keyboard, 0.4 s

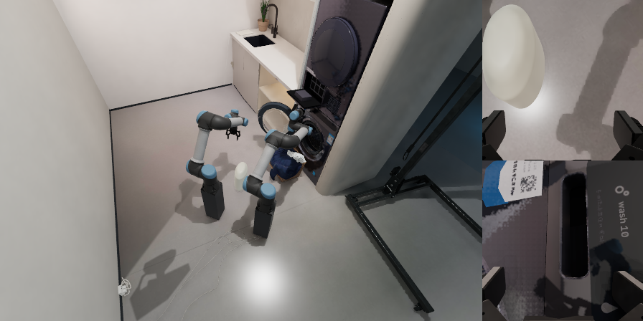R 630 1317 1861, 57 30 77, 31 -94 14, 85. L -87 1574 1706, -9 91 -40, -98 0 21, 85. Camera 2073, 0 74 67, 100 0 0

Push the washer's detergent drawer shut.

R> a7 f1 s3
